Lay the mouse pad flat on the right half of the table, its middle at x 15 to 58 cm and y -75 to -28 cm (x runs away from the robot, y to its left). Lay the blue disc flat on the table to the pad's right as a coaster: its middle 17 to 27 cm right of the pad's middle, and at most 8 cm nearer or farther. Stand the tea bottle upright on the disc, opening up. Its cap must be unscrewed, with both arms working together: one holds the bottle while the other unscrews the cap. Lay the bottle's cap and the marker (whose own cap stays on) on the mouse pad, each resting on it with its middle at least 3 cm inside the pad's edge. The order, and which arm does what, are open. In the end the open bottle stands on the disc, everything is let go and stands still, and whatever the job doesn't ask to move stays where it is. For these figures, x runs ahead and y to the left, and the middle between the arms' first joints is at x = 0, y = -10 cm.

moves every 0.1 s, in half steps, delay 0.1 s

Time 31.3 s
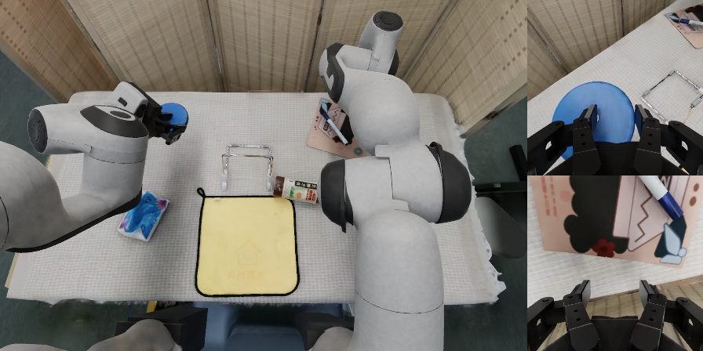C568 R576706407505599514404501529056e548608286 L441663352538576552576506435043e426549231

R513528525508518500500
R511520523506514500500
R511518521506510500500
R509516520506508500500
R509518518506506500500
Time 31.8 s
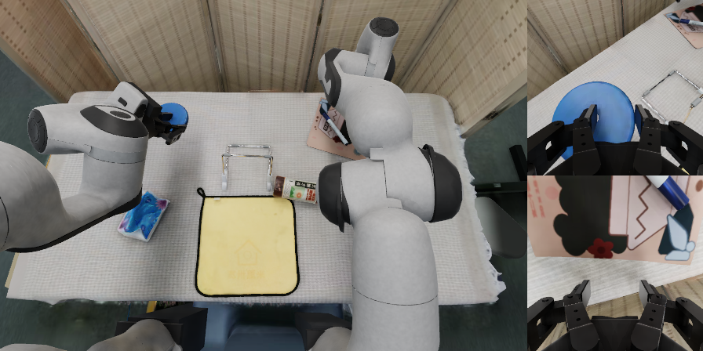C568 R577710408506599515406501535056e549612287 L441663352538576552576506435043e426549231

R509520516506506500500
R509520516506506500500
R509516516506506500500
R507508516506506500500
R507504516506506500500
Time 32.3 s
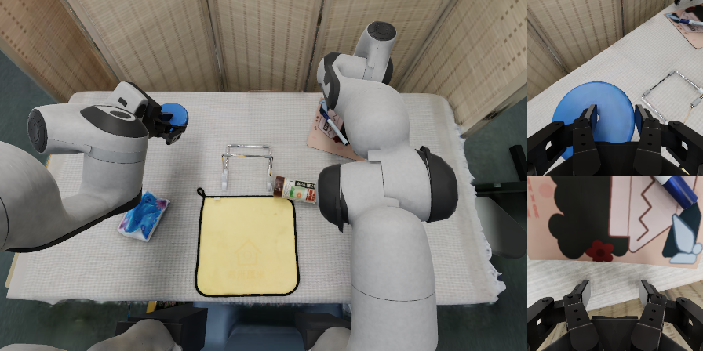C568 R577713408506599514406501535056e549614288 L441663352538576552576507435043e426549231

R507500516506506500500
R507500514506506500500
R507500514506506500500
R507500514506506500500
R507500514506506500500
R507500514506506500500
R507502512506506500500
R507502510504504500500
